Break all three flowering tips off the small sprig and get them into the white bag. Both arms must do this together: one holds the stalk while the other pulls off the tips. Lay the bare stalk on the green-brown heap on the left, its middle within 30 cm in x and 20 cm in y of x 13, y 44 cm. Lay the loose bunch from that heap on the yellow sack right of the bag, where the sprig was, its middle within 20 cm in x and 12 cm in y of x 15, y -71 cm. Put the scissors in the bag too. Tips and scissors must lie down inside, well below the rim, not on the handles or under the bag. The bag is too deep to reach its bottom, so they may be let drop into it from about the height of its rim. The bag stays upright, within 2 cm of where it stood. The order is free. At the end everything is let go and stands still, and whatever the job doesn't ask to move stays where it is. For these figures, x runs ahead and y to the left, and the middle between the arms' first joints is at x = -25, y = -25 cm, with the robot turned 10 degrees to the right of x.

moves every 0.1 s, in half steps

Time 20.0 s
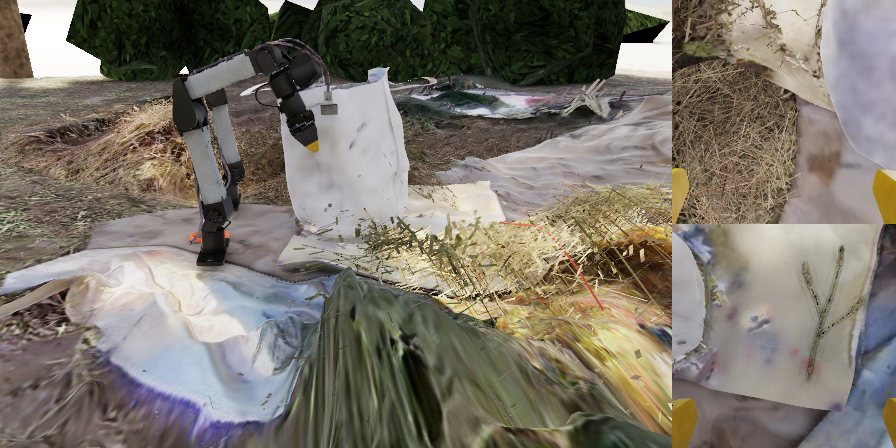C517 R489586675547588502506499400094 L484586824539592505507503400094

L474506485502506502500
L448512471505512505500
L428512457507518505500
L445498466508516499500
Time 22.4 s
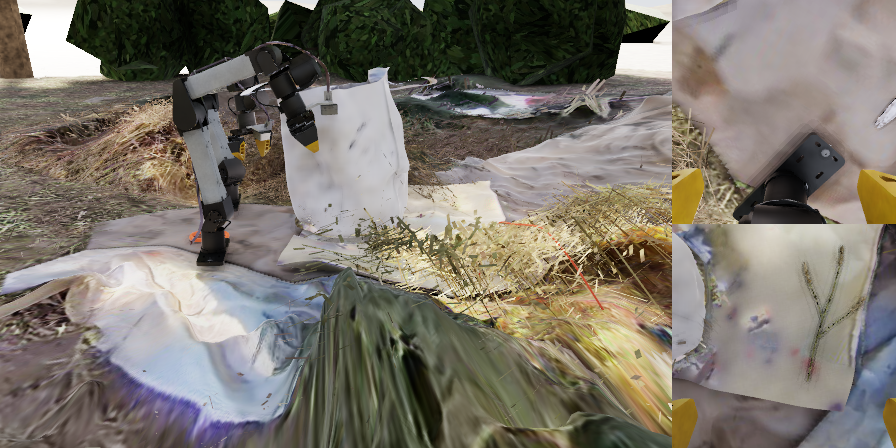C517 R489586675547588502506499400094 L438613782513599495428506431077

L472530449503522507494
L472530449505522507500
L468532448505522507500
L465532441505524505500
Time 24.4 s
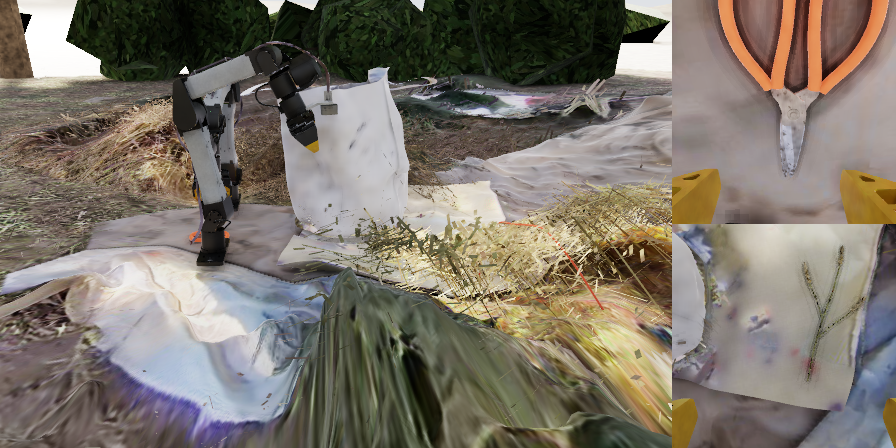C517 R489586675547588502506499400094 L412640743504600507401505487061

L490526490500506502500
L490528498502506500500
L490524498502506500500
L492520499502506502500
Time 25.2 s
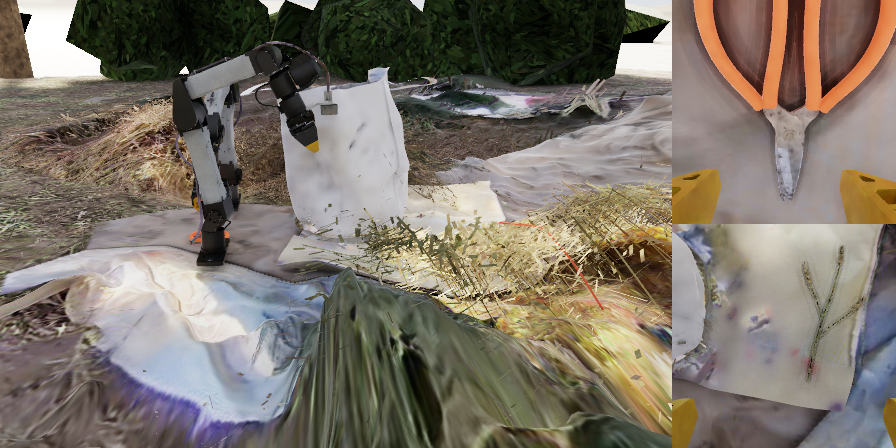C517 R489586675547588502506499400094 L411647742504600508401505489061

L494506499
L494504499
L494502497
L494502497
L494502497
L492502497
L494502497
L494502497
L494502497
L494502497
L494502497
L494502497
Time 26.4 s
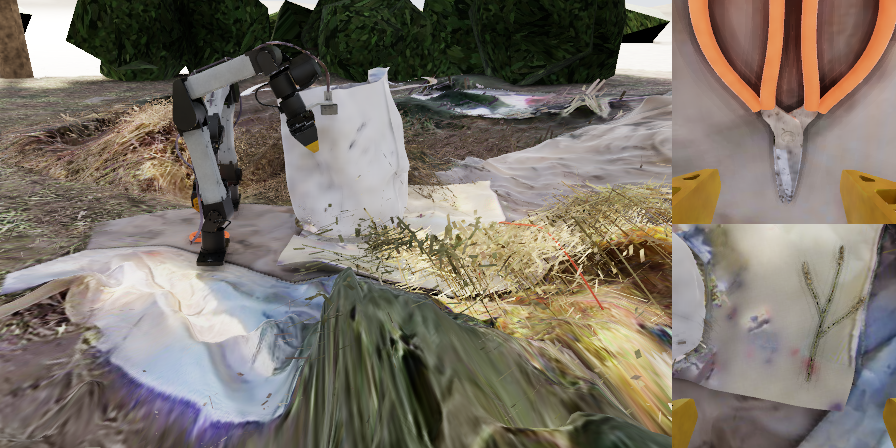C517 R489586675547588502506499400094 L411647742504600508401504490061

L496502499
hold
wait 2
L500506502
L497512504
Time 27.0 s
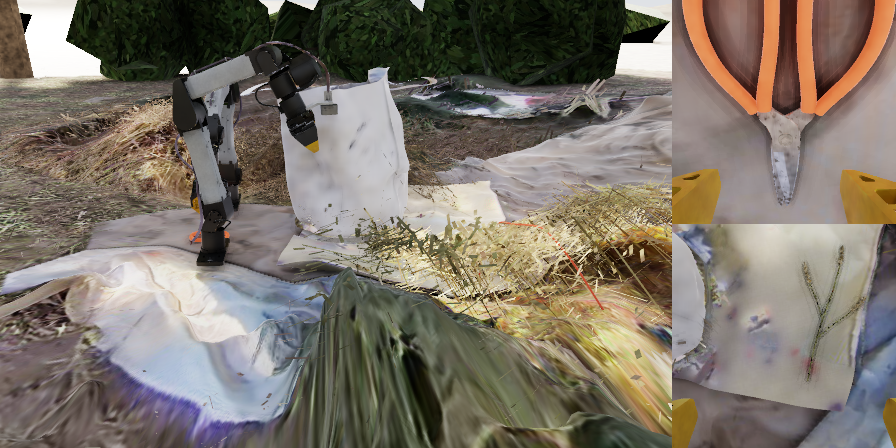C517 R489586675547588502506499400094 L410648741503600507401504491061

L499512506
L499514506502502498500
L499514506
L499514506
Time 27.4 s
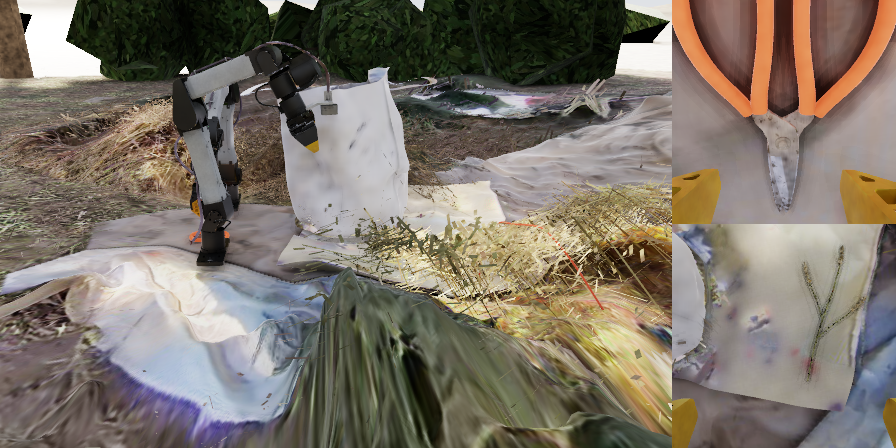C517 R489586675547588502506499400094 L410650742503600508400504492061

L499514506
L499514506
L499514506
L499514506
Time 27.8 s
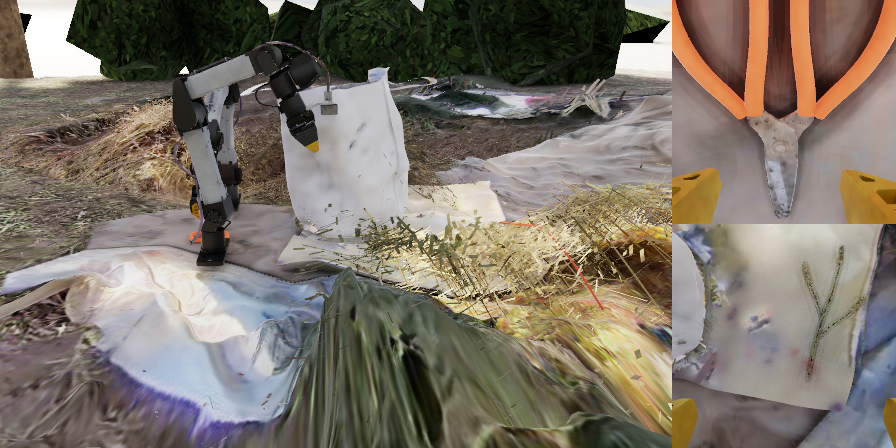C517 R489586675547588502506499400094 L409652743503600508400504492061

L499514506
L501512506
L501514506
L499516504
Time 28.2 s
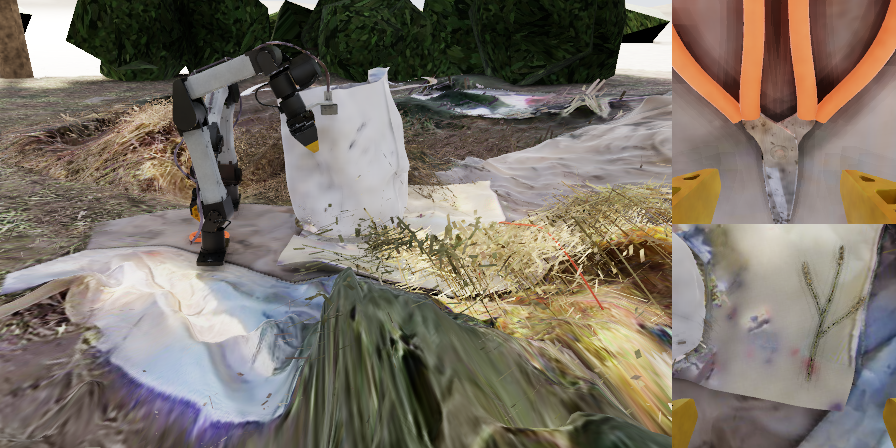C517 R489586675547588502506499400094 L409655743503600508400504493061

L499514504
L501514504
L502514502
L501514504
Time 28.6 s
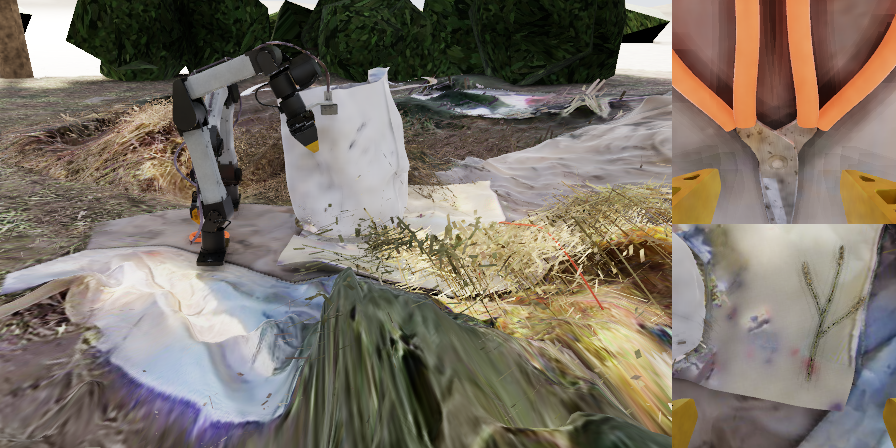C517 R489586675547588502506499400094 L409657744504600508400504493061

L501514504
L502516502
L502514500
L502514502
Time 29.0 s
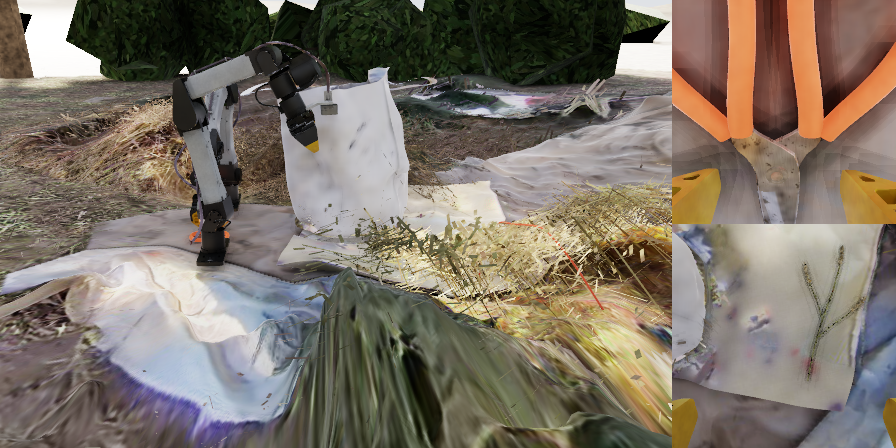C517 R489586675547588502506499400094 L409660744504600508400504493061

L502516502
L502514502
L502514502
L502514502
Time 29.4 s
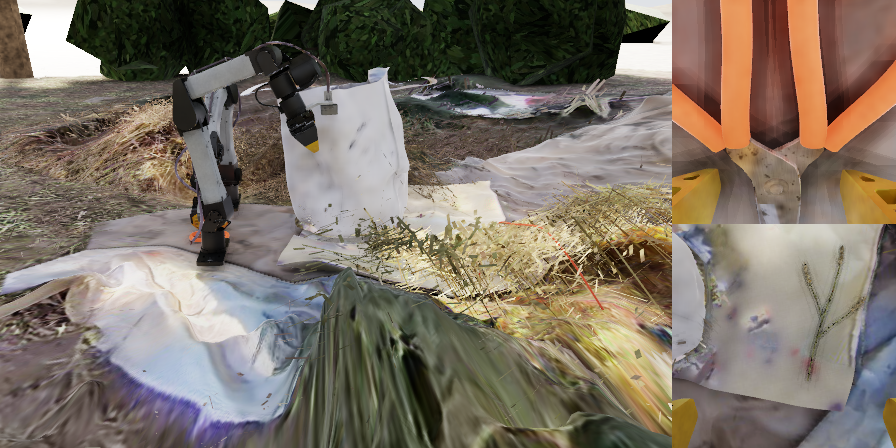C517 R489586675547588502506499400094 L409661744504600508400504493061

L500500500500500500500
hold
L500498500
L500496500
L502494500
L502492500
L502490500
L502490500
L502488498
L502486498
L502486498
L503486496498500500460
L502486498498500500460
L503486494498500500462
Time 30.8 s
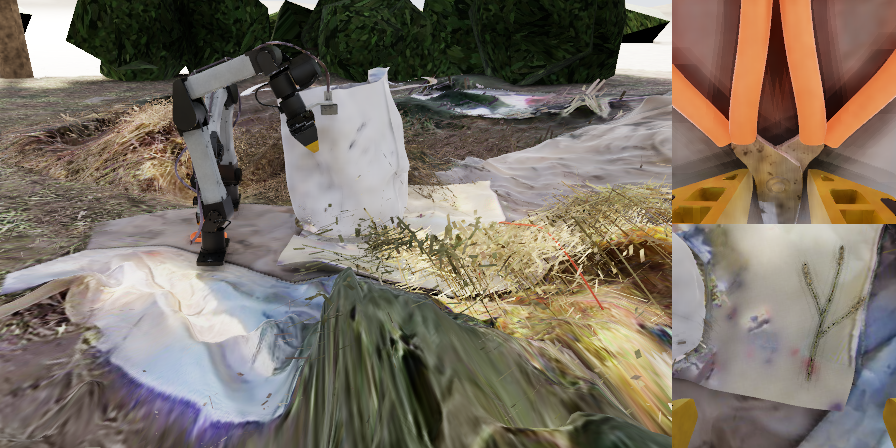C517 R489586675547588502506499400094 L409661744504600508400504494027

L501486494496498499473
L501486494496498499474
L501486494496498499474
L507458497
L512430502
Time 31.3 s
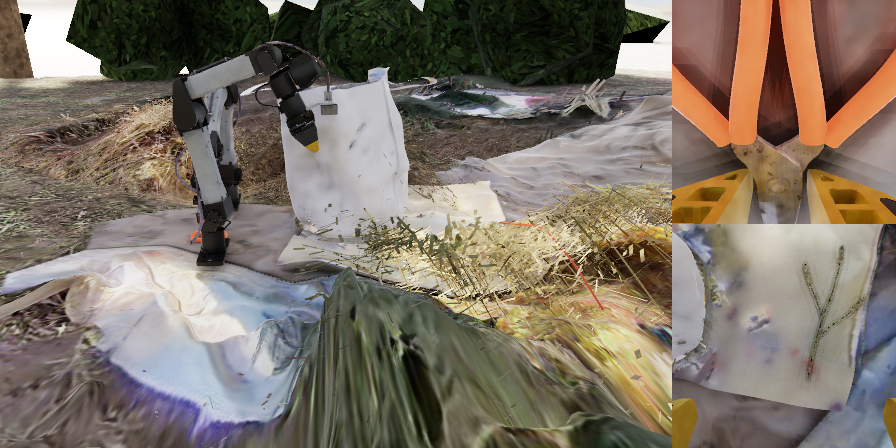C517 R489586675547588502506499400094 L409660748504599512400505494027

L525412506490498496490
L537404496481498495490
L550406503479496492490
L543430497483498491490
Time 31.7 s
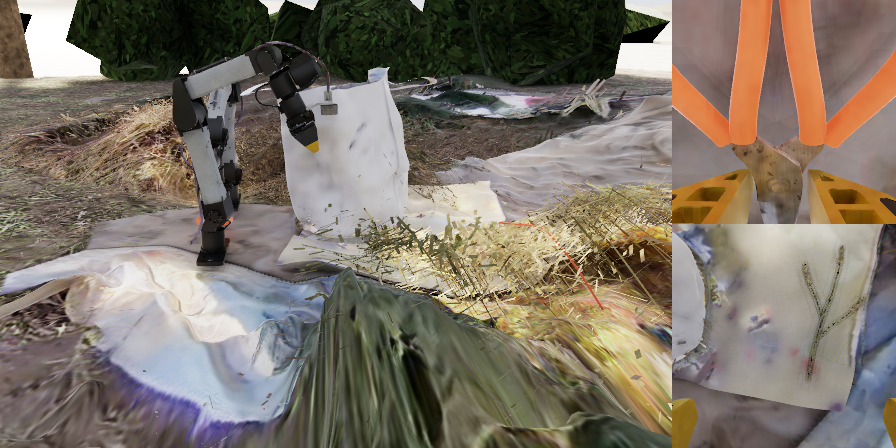C517 R489586675547588502506499400094 L413649753505599512400505494027

L546436502484498489490
L552434515486498489490
L562426529486496487490
L550440515486498487490
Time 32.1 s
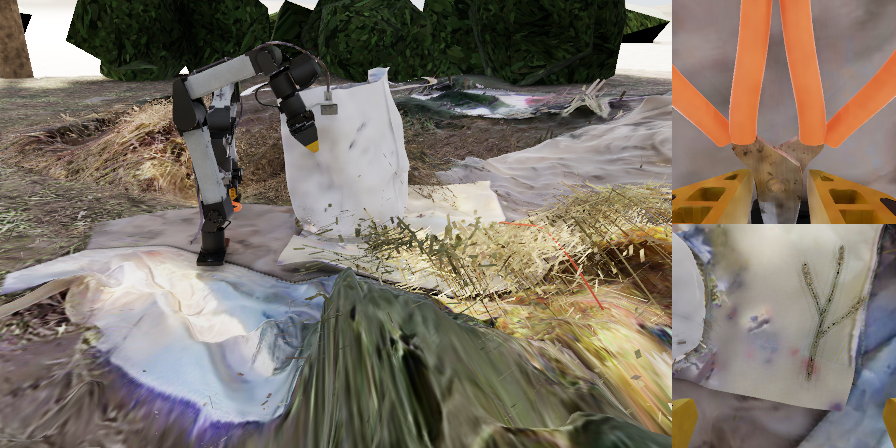C517 R489586675547588502506499400094 L419642759507599509401508492027

L549444521488498488490
L551442531490496486490
L560434543489494484490
L549444525486498485490
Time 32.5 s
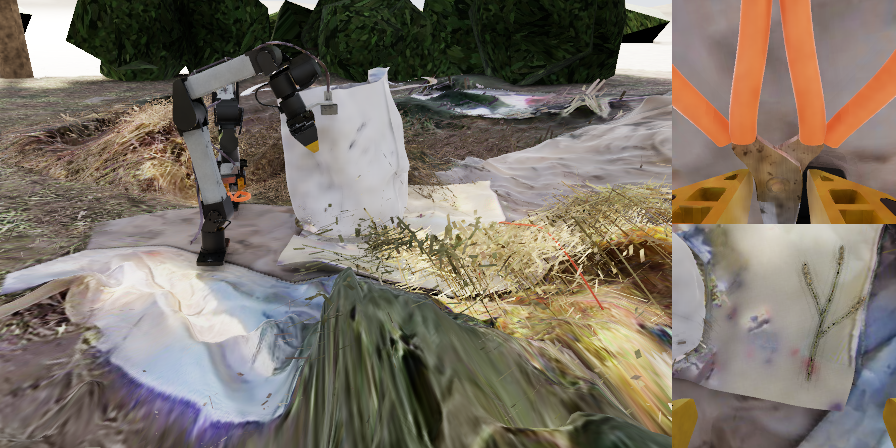C517 R489586675547588502506499400094 L425636766511599509401511490027

L546446530489498484490
L548442541491496482490
L552434552489494480490
L545444532487496482490
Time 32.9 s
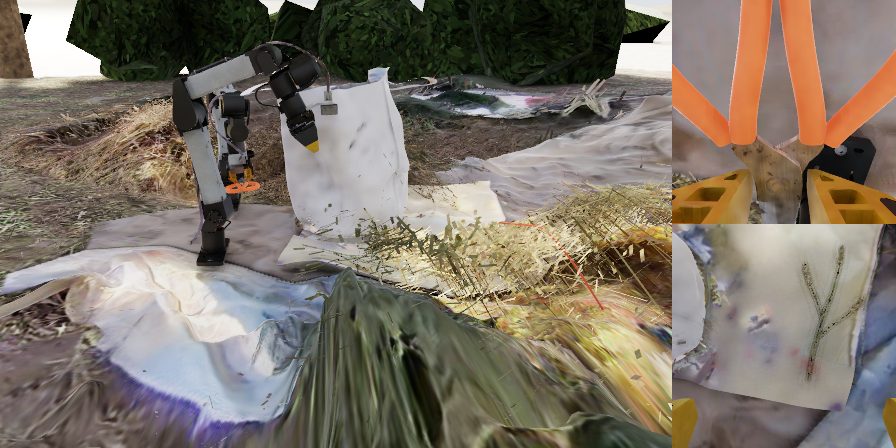C517 R489586675547588502506499400094 L430631775515599508402516487027

L540444537489494482490
L538442551493492481490
L540434564492490478490
L535444543490494478490
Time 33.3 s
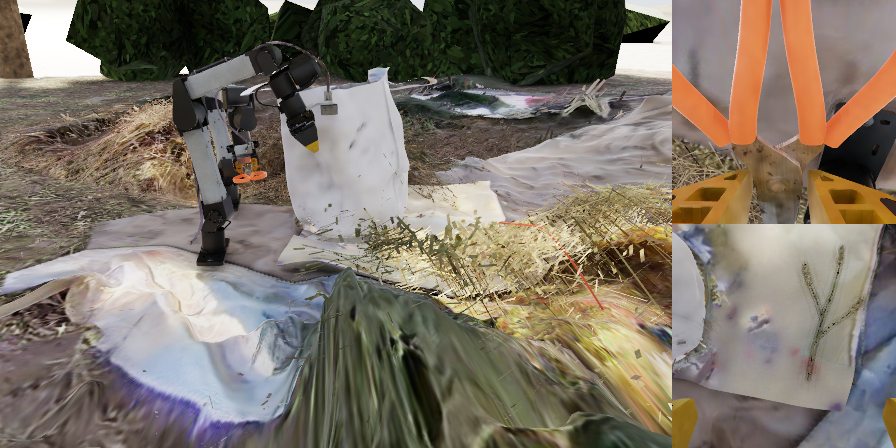C517 R489586675547588502506499400094 L434625784520598508404521481027

L531446546492492476490
L524442559496486477490
L526436571496480475490
L522446550496486477490
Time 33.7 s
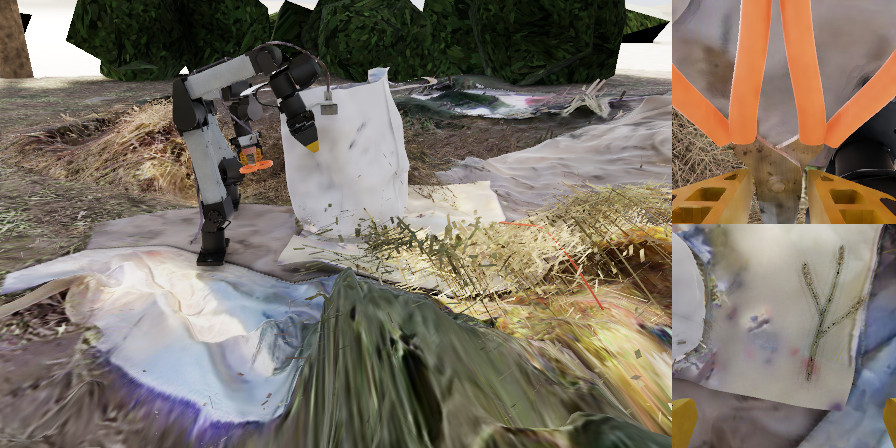C517 R489586675547588502506499400094 L437619793526596508408527472027

L526440547496484473490
L532434552499474471490
L528438547498476473490
L526430547500476474490
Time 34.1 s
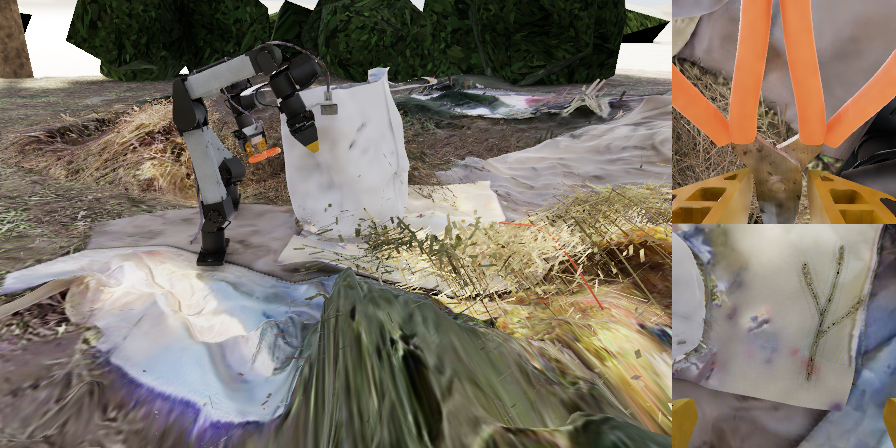C517 R489586675547588502506499400094 L441612800534593511415535460027

L526422551502472474490
L523430543502476474490
L523426543504474476490
L525420543502470478490
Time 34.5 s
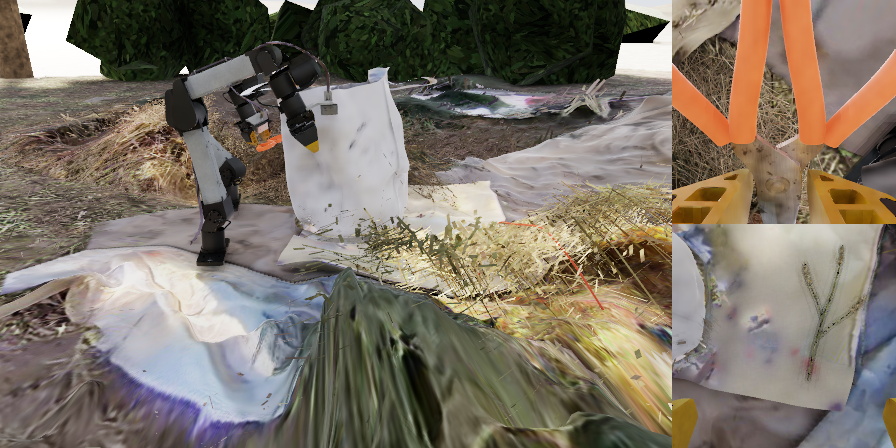C517 R489586675547588502506499400094 L444603806541590516426543448027

L524420541502470478490
L520418540502472476490
L520414540500472476490
L518416540500472476490
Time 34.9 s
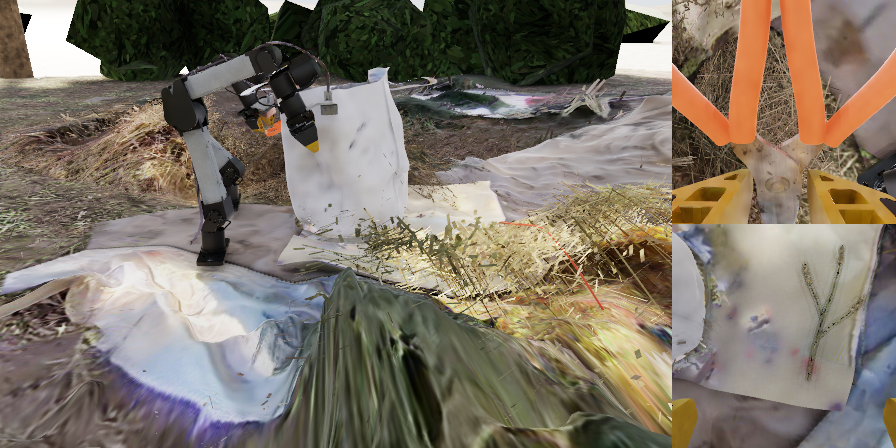C517 R489586675547588502506499400094 L448592812546585524440550437027

L516412535500474476490
L517408533498474473490
L515410531496474473490
L511410528495474473490
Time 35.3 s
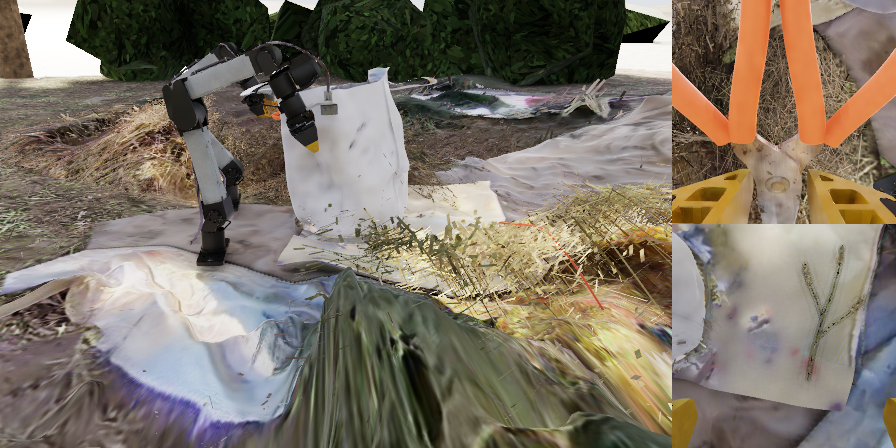C517 R489586675547588502506499400094 L451580818551580530455555430027

L512406526493474470490
L512408524493476470490
L514406515489480470490
L515404507485484467490
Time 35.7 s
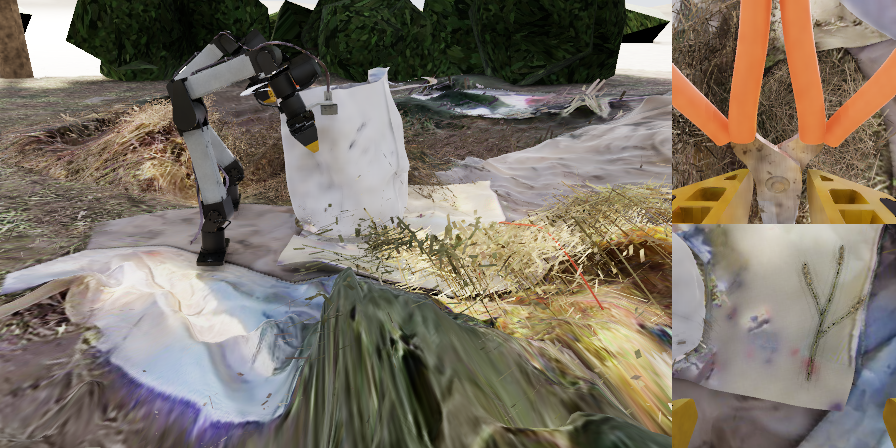C517 R489586675547588502506499400094 L455567821558574534470558424027

L514406500484486465490
R499522494501504504487 L519410485479492466490
R498544487501510508487 L525412474475498465490
R498554486500512510494 L525420470475500467490
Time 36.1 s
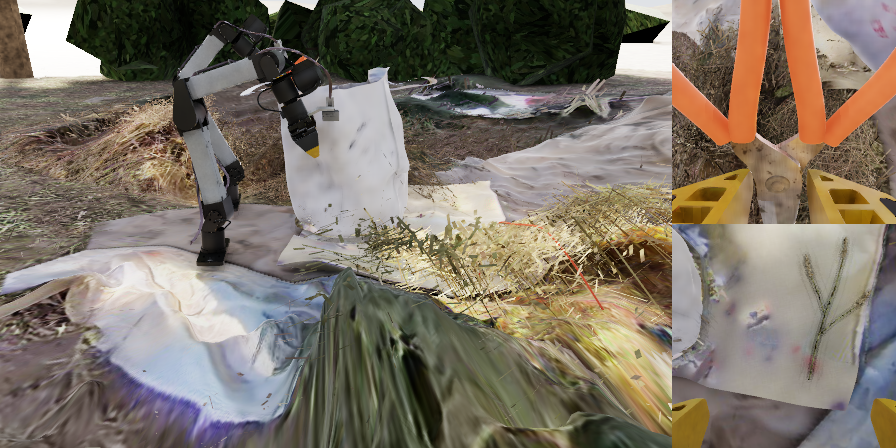C517 R489591675543590502505499400082 L460554820567568529480555418027

R495552481501516508487 L531426459473506469490
R494552477501518508488 L535424451473510469490
R494548479501518506494 L533426451473510469490
R493548481501518506487 L533428449473512471490
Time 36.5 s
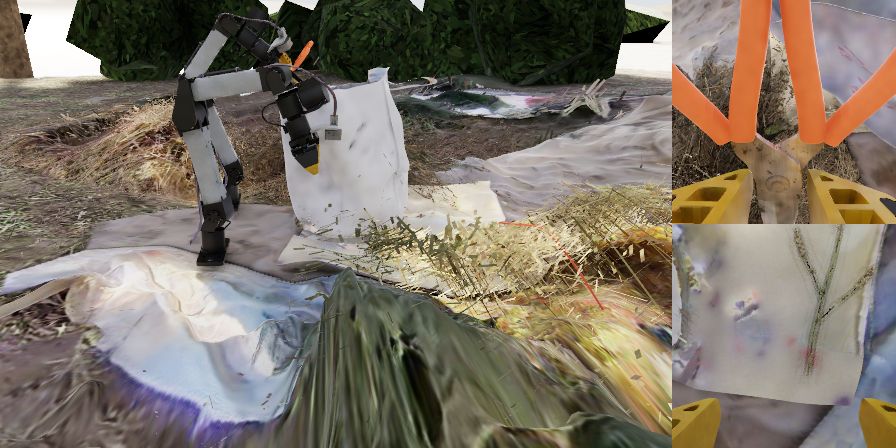C517 R489601672537593499498500400066 L467546813576563516480547414027

R493548481501518506487 L532428445471512471490
R491548480501518506494 L532428445470514473490
R494548479501518506488 L530432442470514475490
R493548481501516508488 L533434439470516477490
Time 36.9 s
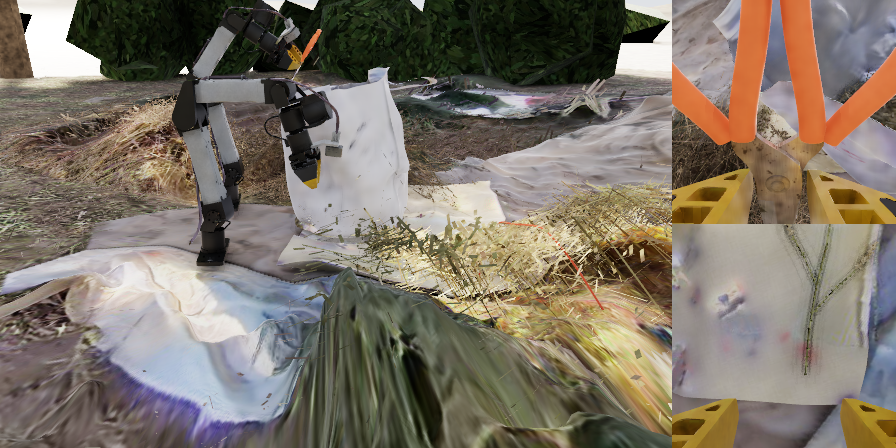C517 R489610670532595498491501400048 L477539805582557501475538411027

R493550481501516508494 L529432436470516477490
R495554483501514508492 L528436434469516479490
R496558485501514506492 L530442432469518482490
R496558487501512506500 L530448430470518485490
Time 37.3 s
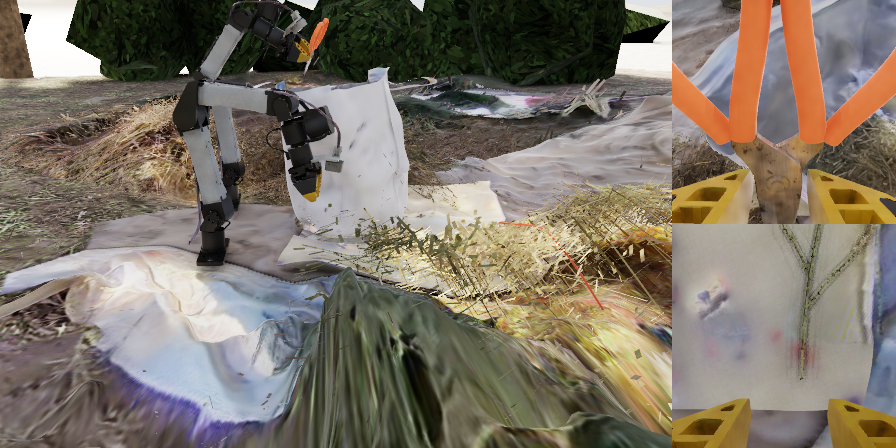C517 R489619668529596496486500401038 L485533793585550485467529410027

R496542489499510506500 L516456452476512488490
R495538491499508504495 L515468450477512492490
R497540491500508502495 L518470444477514494490
R495546493499508504500 L526474431474518496490
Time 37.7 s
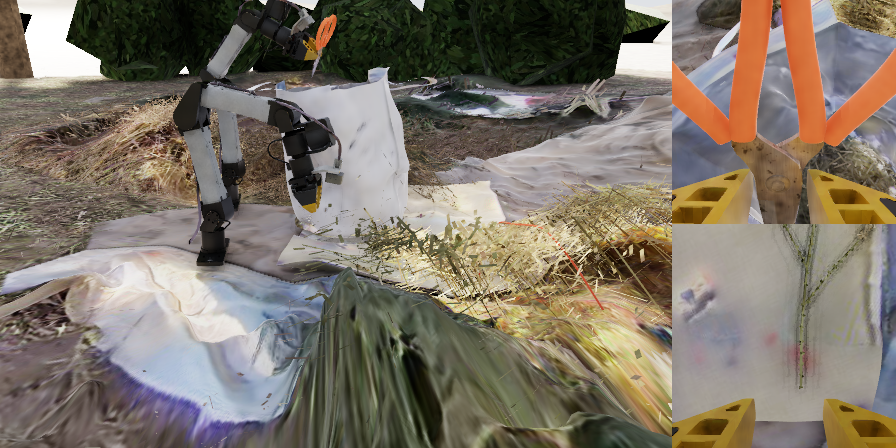C517 R488626667528596496484500401033 L492532783584548473460521411027

R495534493499506504500 L517480450478512496490
R497530493 L514494456482510501490
R499530494 L507506459483510505490
R497532495 L511516457484510509490
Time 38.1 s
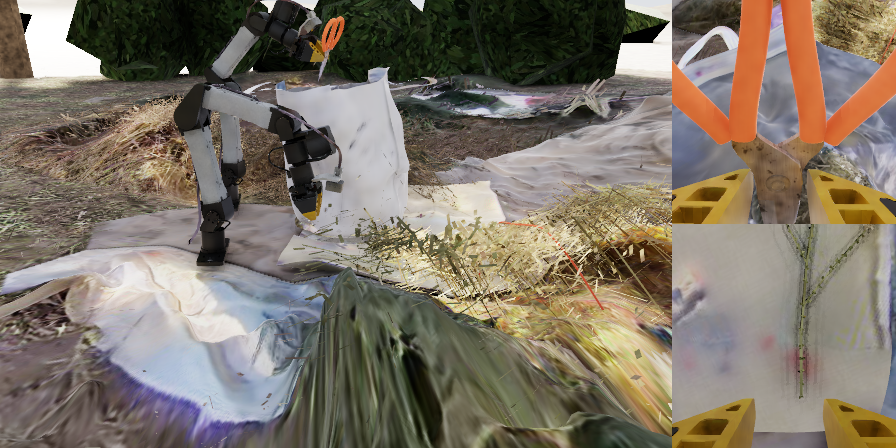C517 R489630667527596495483500401033 L496534775580548464453514413027

R495528495 L513518462486508510490
R497520495 L509508471489506506490
R497518495500504500495 L504506478491506505490
R497518495500504500495 L501502482491504503490
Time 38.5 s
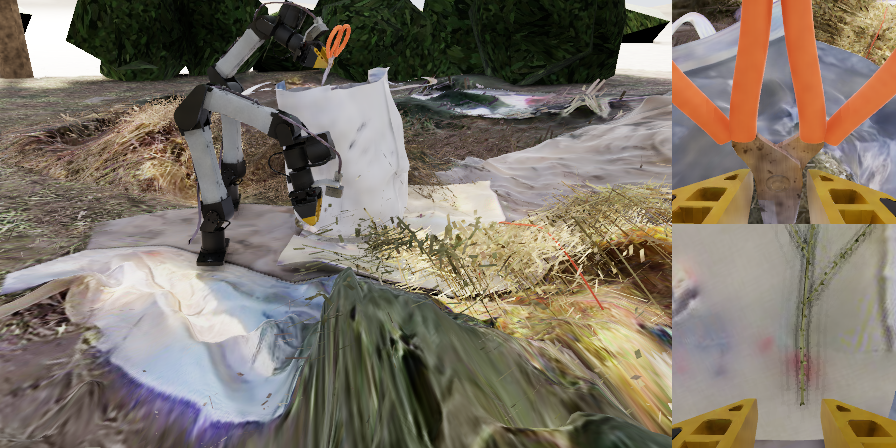C517 R488633667527596495483500401030 L499538771576551460449509414027

R497518495 L499500484491504503490
R499514496 L499500484491504503490
R497514495 L498498486492504501490
R497514495 L498500486492502501490
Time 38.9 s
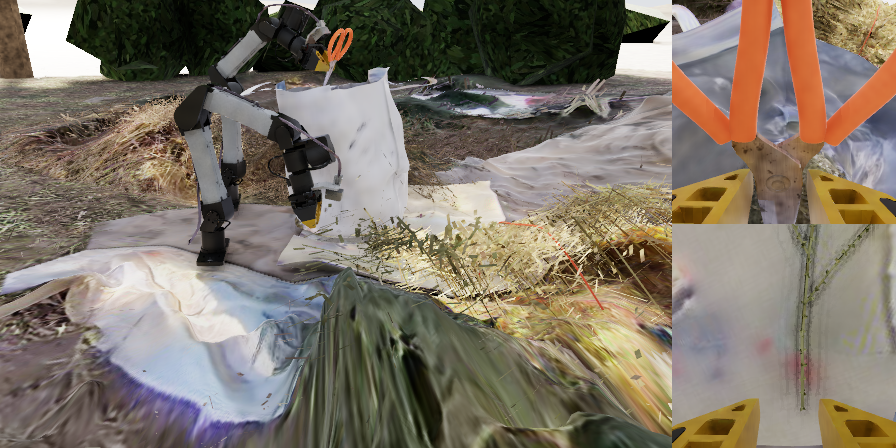C517 R488635667527596495483500401029 L501541768574552458447506415027

R497514495 L498500487493502503490
R498512498 L495494491494502501490
R498510498 L492486497494502499540
R498508498 L492484499494500497540
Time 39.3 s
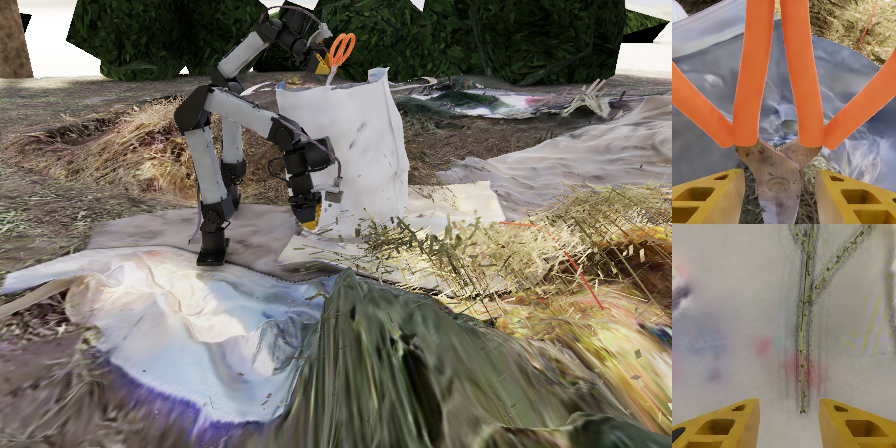C517 R488636666527596495483500402029 L501542767573553457446504416050

R498506498 L492484499494500497540
R498506498 L492484501494500497511
R498506498 L492486501494500497505
R498506498 L492486501
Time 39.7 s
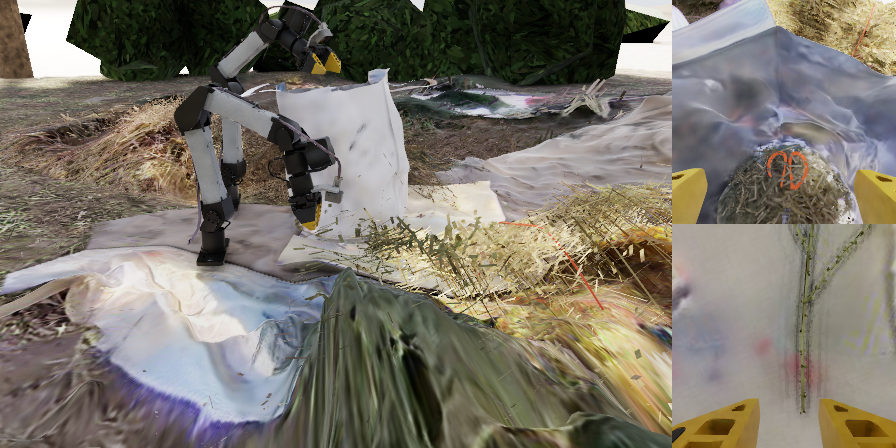C517 R488637667527596495483500402029 L501542766573553456446504416075

R498506498 L491488503
R498504498 L489488504
R498502498 L489486504
L489486504
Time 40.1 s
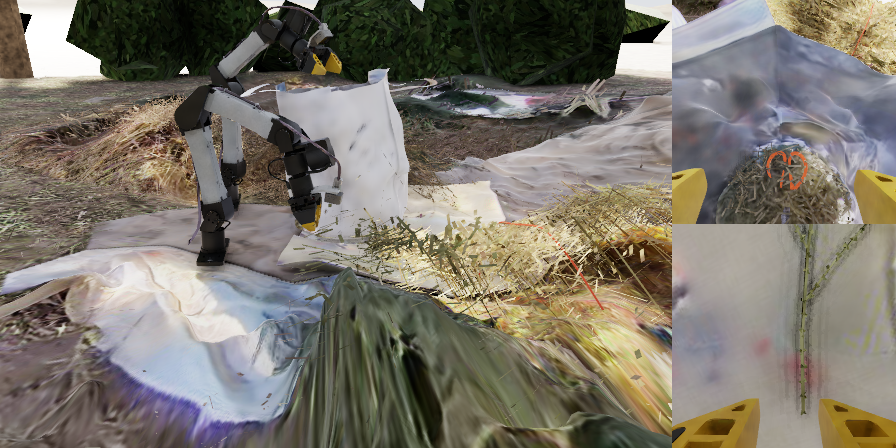C517 R488637666526596495482500402029 L502542766572553456446504416075

L489484504
L489484504
L489484504
L489484504
L489484504
L489484504
L489484504
L489484504
L489484504
L489484504
L489486504
L489486504
L489486504
L489486504
L489486504
L491486505
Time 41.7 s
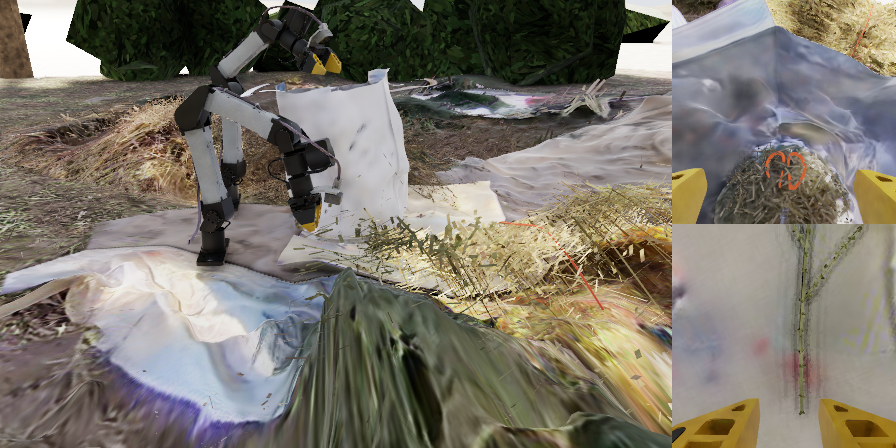C517 R488637666526596495481500402029 L501542766572553455446503416075

L491486505
L491486505
L491486505
L491486505
L491486505
L491486505
L491486505
R498506498 L491486505
R499512496 L491486505
R497512495 L491486505
R496512497 L493488505
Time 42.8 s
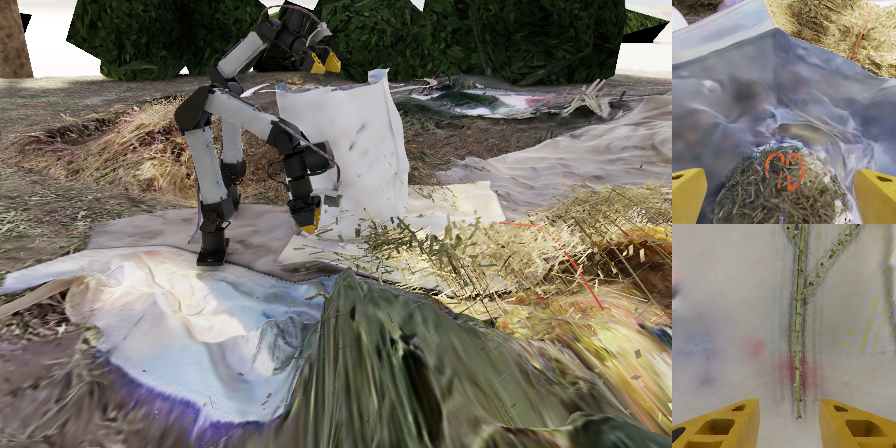C517 R488639665527596494480500402029 L501541766573552455446503416075

R498514498 L495492503
R498514498 L498494502
R496514497 L500496502
R496516497 L500496502
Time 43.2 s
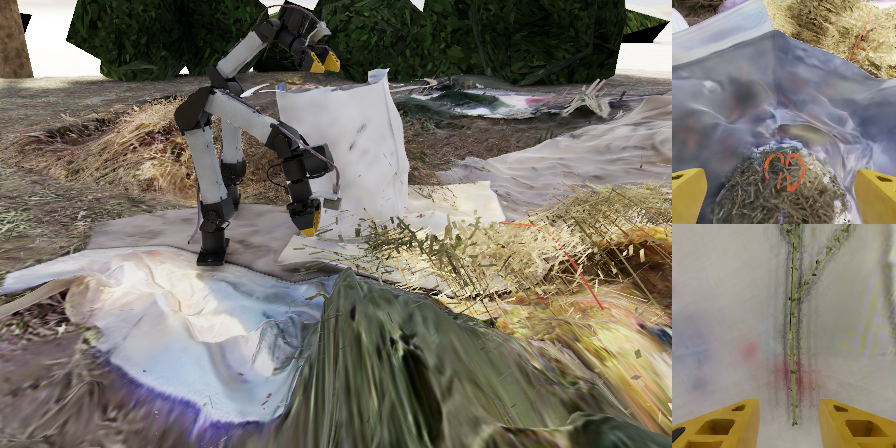C517 R487641665527596494479500402029 L500541766573552455446503416075

R498516500 L500496502
R498516500502498502500 L500496502
R498518500 L500496502
R498518500 L500496502
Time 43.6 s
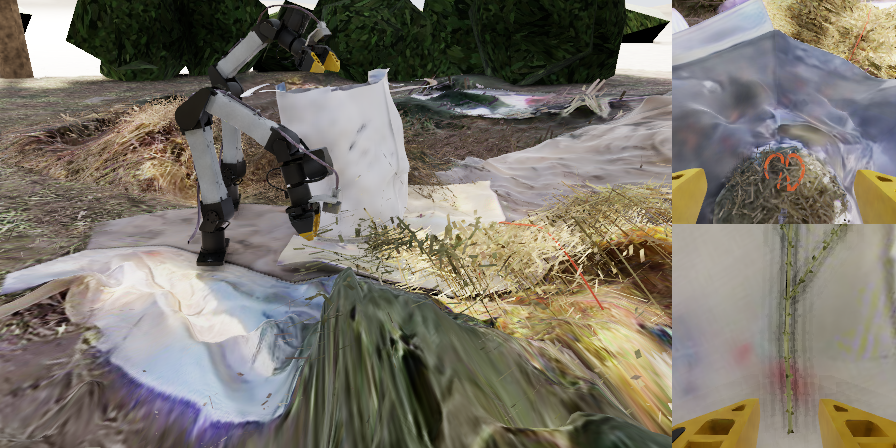C517 R487643664527596494479499402029 L500541766573552455446503416075

R498518502 L500496502
R498518502 L500496502
R498518502
R500518502
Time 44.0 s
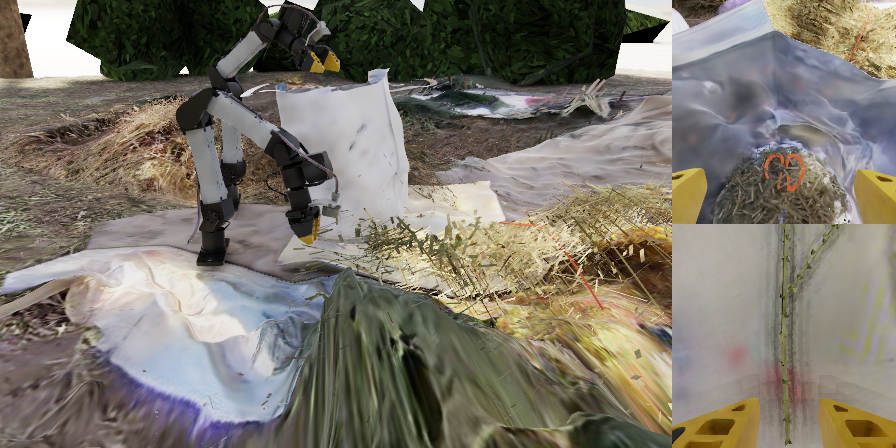C517 R487645664527596493478499402029 L500541766573552455446503416075

R499520504
R499518504
R497518504
R499518504
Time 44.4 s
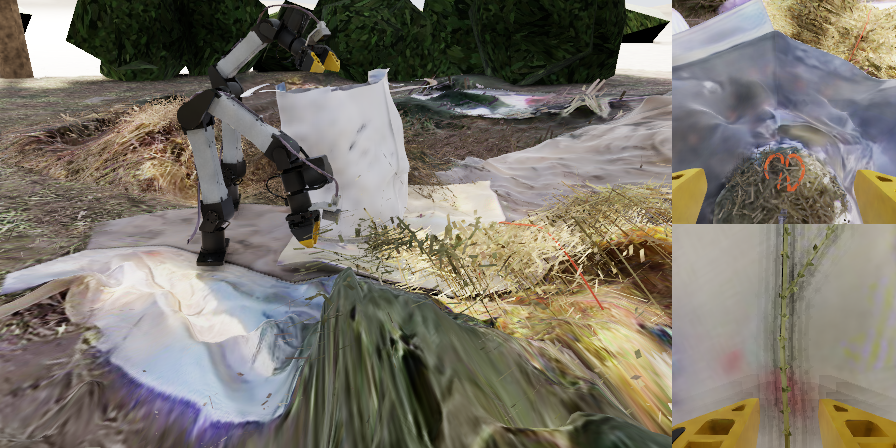C517 R487648663527596493478499402029 L500541766573552455446503416075

R499518504
R497518504
R497520504
R499518504
